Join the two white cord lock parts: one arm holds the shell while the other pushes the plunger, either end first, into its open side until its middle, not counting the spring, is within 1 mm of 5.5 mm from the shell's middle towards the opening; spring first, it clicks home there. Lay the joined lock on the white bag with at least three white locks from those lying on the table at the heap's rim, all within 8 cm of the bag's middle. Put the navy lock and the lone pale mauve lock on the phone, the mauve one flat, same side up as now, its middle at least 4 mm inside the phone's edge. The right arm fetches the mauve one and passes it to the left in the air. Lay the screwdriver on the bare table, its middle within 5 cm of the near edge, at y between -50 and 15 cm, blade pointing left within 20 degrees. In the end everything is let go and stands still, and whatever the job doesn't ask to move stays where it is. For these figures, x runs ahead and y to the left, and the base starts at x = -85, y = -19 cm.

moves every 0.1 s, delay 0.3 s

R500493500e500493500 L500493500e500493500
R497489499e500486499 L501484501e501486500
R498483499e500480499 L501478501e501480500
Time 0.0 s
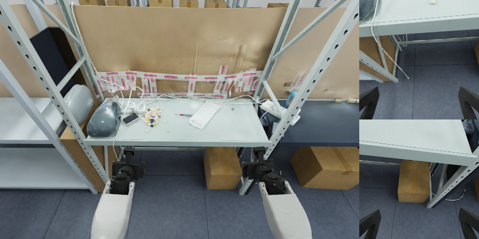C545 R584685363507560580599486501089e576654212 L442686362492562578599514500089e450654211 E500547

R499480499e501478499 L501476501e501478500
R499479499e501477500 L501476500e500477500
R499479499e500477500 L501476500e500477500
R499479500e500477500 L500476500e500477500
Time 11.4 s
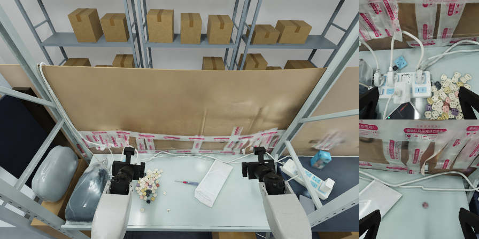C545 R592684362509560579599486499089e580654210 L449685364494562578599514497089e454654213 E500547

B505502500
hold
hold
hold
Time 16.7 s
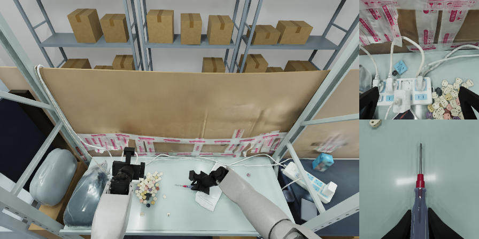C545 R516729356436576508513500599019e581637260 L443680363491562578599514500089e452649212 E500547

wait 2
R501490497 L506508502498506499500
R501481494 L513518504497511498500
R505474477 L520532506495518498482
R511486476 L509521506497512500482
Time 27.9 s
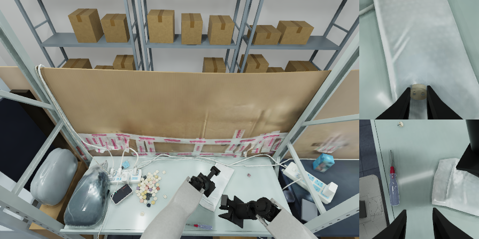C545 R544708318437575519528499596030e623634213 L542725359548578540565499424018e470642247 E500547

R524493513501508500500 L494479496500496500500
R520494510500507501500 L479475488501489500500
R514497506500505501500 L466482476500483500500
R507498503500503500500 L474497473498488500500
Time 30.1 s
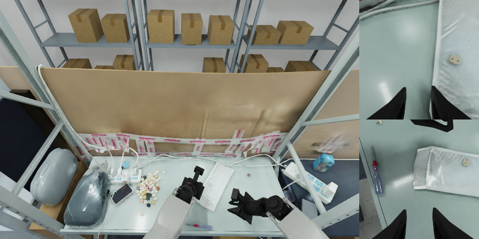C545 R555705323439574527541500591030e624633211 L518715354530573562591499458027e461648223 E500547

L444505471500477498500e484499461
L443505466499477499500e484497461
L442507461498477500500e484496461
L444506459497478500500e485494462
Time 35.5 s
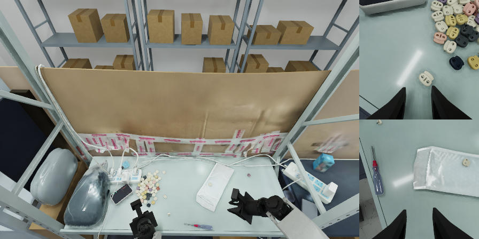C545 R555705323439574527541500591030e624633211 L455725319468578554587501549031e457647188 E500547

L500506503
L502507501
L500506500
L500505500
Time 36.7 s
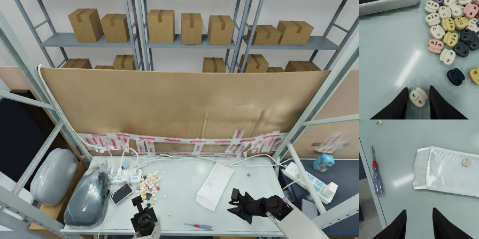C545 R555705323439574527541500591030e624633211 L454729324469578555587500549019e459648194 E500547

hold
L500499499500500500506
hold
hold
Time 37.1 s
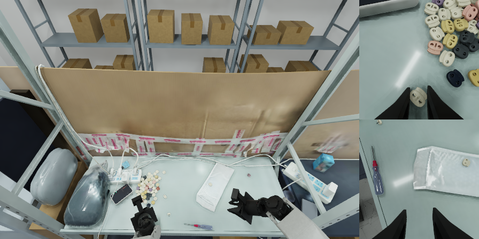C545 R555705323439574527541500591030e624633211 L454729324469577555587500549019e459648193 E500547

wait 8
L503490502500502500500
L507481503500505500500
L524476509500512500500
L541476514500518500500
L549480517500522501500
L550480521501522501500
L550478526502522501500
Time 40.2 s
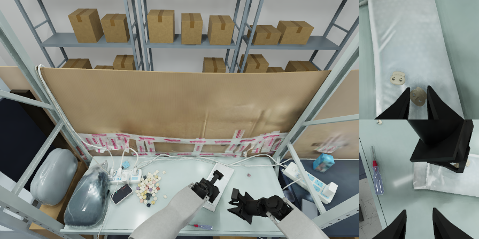C545 R555705323439574527541500591030e624633211 L548723354547578541567499425019e456641251 E500547

L494507500
L498500500
hold
hold
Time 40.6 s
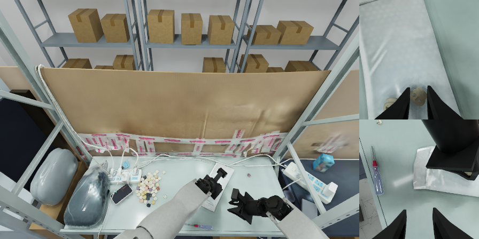C545 R555705323439574527541500591030e624633211 L549725356548578540565499424019e460639256 E500547

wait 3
L499499500500500501514
L500499500500500500509
L500499500500500500505
hold
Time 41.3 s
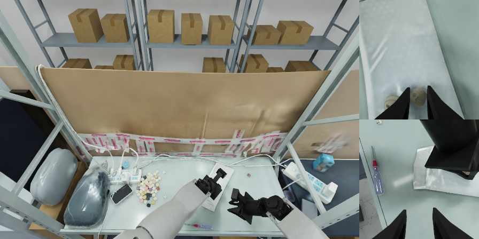C545 R555705323439574527541500591030e624633211 L549725356548578540565499424022e460639256 E500547

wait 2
L497489498500498500500
L494479497500496500500
L475476491499491500500
L456480485498487501500
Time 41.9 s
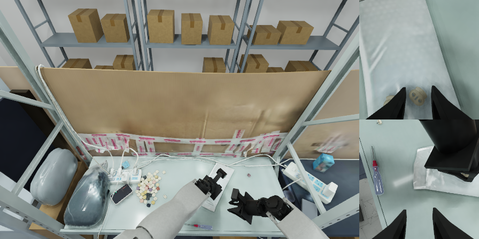C545 R555705323439574527541500591030e624633211 L549724356548578541565500424028e458640255 E500547

L442490479498485502500
L439497475497485502500
L441499474497485501500
L444497475497485501500
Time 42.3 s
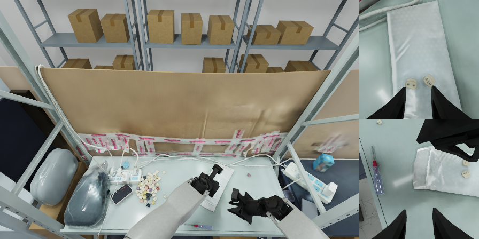C545 R555705323439574527541500591030e624633211 L536712355540577549576501435028e450643245 E500547

L446497477498485500500
L446499477498485500500e476500463
L446503476497485500500e477498465
L442505478497485501500
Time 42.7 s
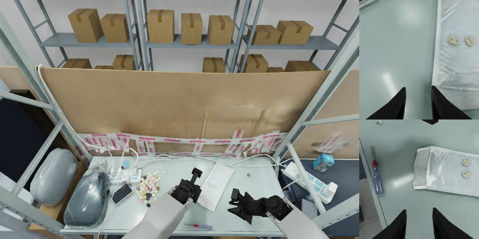C545 R555705323439574527541500591030e624633211 L512711348527579554589501454028e439645229 E500547

L441505480498484501500
L445506478498485500500
L452509478497486500500
L454511480497487500500e487494477
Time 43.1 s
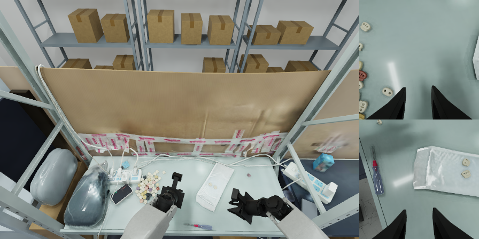C545 R555705323439574527541500591030e624633211 L489711341514581557597501475028e432645216 E500547

L465512488498489499500e489495488
L471514494499492500500
L483514501500493501500
L494515503499495500500
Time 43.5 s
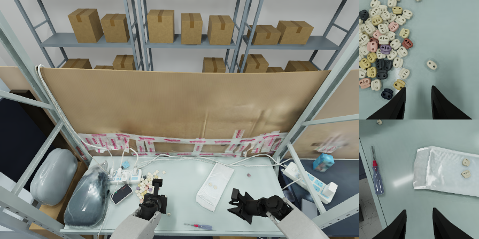C545 R555705323439574527541500591030e624633211 L472715334505583556600499493028e430644207 E500547

L504511503
L506506504
L502501506
L501501506
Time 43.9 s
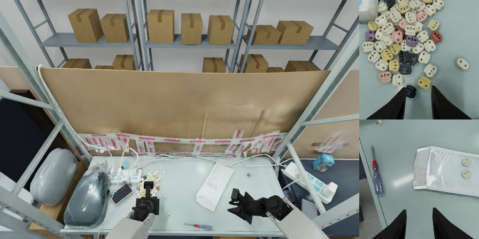C545 R555705323439574527541500591030e624633211 L466721334499584555600501500028e429644207 E500547

L501502505
L501502504
L501500504
L502498503e497498504
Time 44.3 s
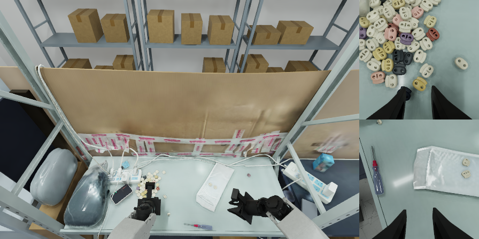C545 R555705323439574527541500591030e624633211 L466723335499583555600501500028e430645208 E500547

L502498502
L501498501
L500498502
L499498501
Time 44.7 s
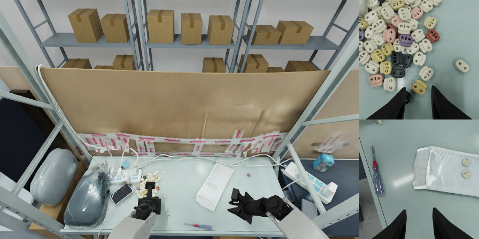C545 R555705323439574527541500591030e624633211 L468723335501583555600500499028e430645209 E500547

hold
hold
L502502506
L502505513500499500500
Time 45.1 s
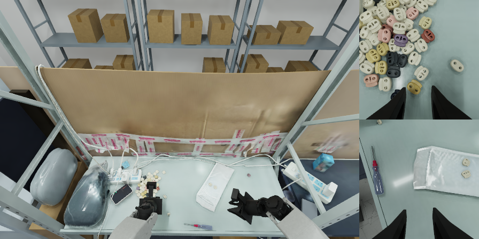C545 R555705323439574527541500591030e624633211 L468723336500583555600500500028e430645210 E500547

L501503511
L503501511
L505502509501499500500
L505503509
L504501505
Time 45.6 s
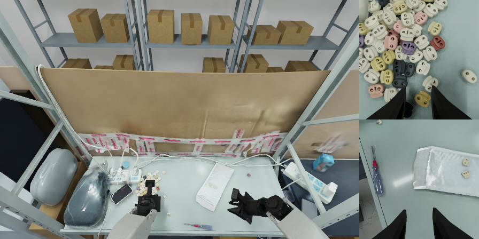C545 R555705323439574527541500591030e624633211 L466725340498583555600501501028e431645213 E500547

L502503502
L501506501
L501507500
L502505500
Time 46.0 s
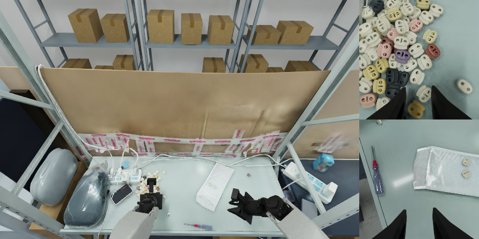C545 R555705323439574527541500591030e624633211 L467726342498583556600501502028e433645215 E500547

L502504501
L502503499
L502503497
L502503497499500500486
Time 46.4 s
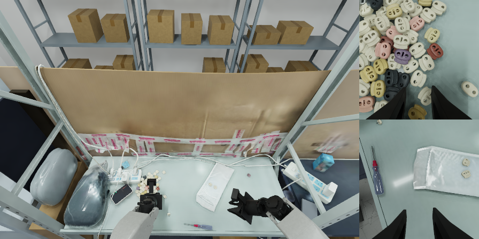C545 R555705323439574527541500591030e624633211 L466728343498582557600501503028e433646216 E500547

L502503497499500500486
L501502496499500500493
L500502496
L500502497
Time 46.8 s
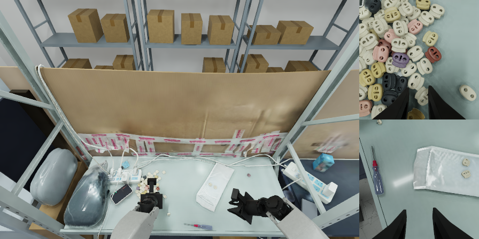C545 R555705323439574527541500591030e624633211 L467728343499582557600500503013e434646217 E500547

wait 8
L500499500499500500516
L500499500499500500516
L501499500500501500510
L502499499
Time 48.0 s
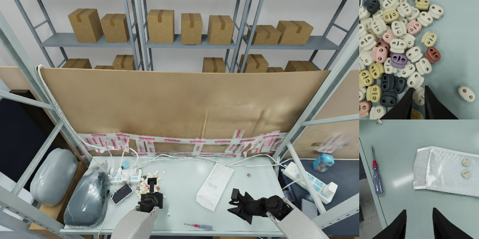C545 R555705323439574527541500591030e624633211 L467728344497582557600501503019e434646217 E500547

L501499499
hold
L501488496
L501478493
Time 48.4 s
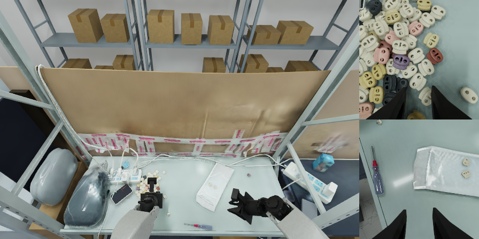C545 R555705323439574527541500591030e624633211 L467728344498582557600501502028e434646217 E500547

L500466480
L497457473
L493462470501500500500
L495472468
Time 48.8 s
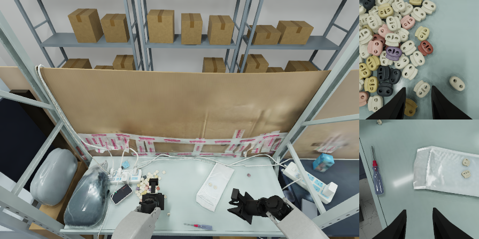C545 R555705323439574527541500591030e624633211 L470723339500583555600500501028e432645212 E500547

L497480476
L497484482501501500500e482491485
L497488493e485493496
L493491502
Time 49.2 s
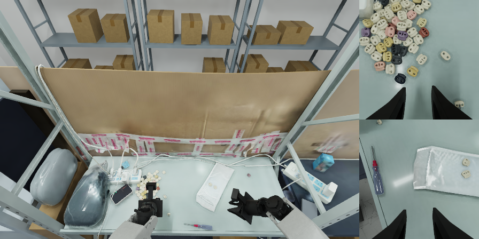C545 R555705323439574527541500591030e624633211 L469713327500584555600500500028e427643201 E500547

L494492507503498501500
L497492507
L499492506
L499492506
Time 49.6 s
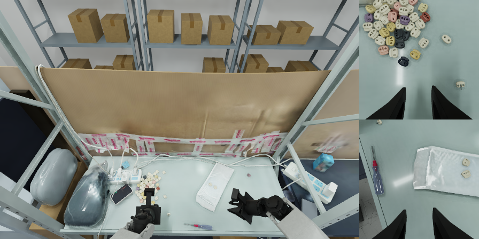C545 R555705323439574527541500591030e624633211 L467712323500584554600500499028e423642198 E500547

L499494504
L499495503
L499496502
L499497501
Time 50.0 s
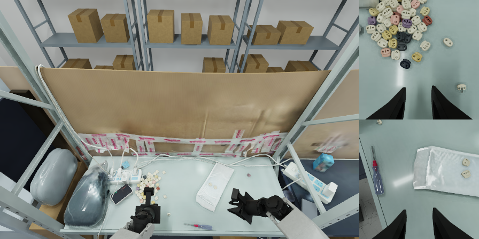C545 R555705323439574527541500591030e624633211 L467712324500584555600500500028e424642198 E500547

L499498501
hold
hold
L503508510502498500500
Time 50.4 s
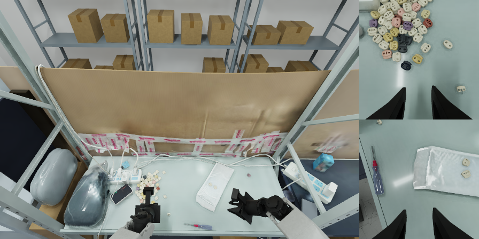C545 R555705323439574527541500591030e624633211 L467711324500583555600500500028e424642199 E500547

L505517519503496500500
L505513515502497500500
L508511513502497500505
L507510514503497500505
L506514514502497500500
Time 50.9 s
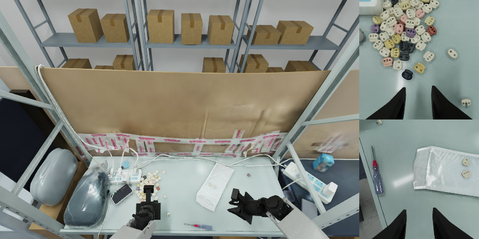C545 R555705323439574527541500591030e624633211 L467715330497582558600501505028e427643201 E500547

L505508511
L505506509502498500500
L504505507
L504507506501499500500
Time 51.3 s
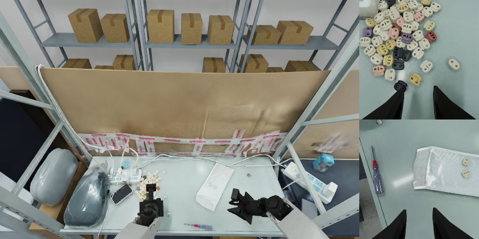C545 R555705323439574527541500591030e624633211 L469719334494580560600501509032e432645205 E500547

L504505505
L501504505
L501503504
L501503503
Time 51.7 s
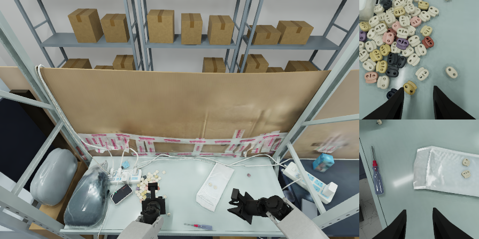C545 R555705323439574527541500591030e624633211 L470721336493578562599501511032e434646207 E500547

L502503502
L502502502
L501502502
L501501502
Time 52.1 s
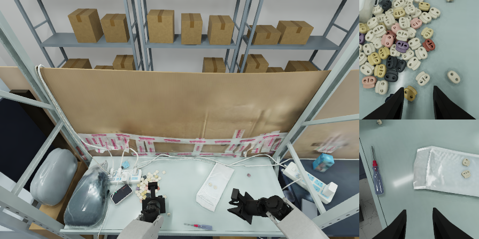C545 R555705323439574527541500591030e624633211 L469723338493578562599501511032e435646209 E500547

hold
L502500500
L503500500
L502500500
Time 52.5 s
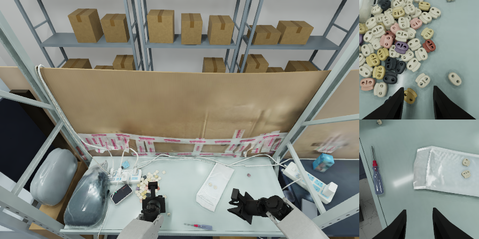C545 R555705323439574527541500591030e624633211 L469723338493578562599501511032e435646209 E500547

hold
hold
hold
L501502505
L502505509
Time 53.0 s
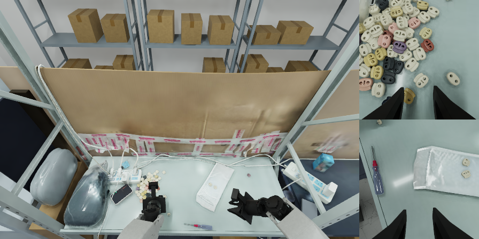C545 R555705323439574527541500591030e624633211 L470723338493578562599501510032e435646210 E500547

L502505511
L502503511
L501501507
L501503503
L501505501
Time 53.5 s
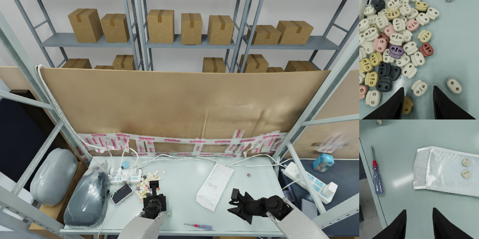C545 R555705323439574527541500591030e624633211 L470726342493578562599501510032e436646213 E500547

L501506500
L500505500
L500504501
L500502500
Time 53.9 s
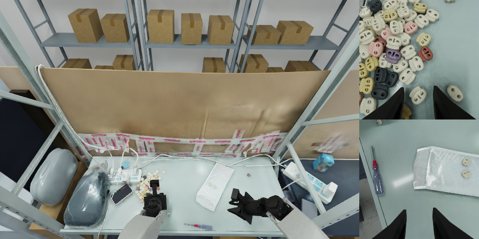C545 R555705323439574527541500591030e624633211 L470728343493578562599501510032e437647214 E500547

hold
hold
hold
L500500500
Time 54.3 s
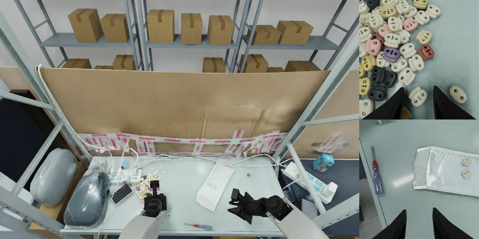C545 R555705323439574527541500591030e624633211 L470729343493578562599501510032e438647215 E500547

hold
L500501500
L500502500
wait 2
L499501499500499500481
L499501499500499500481
L501502498499500499490
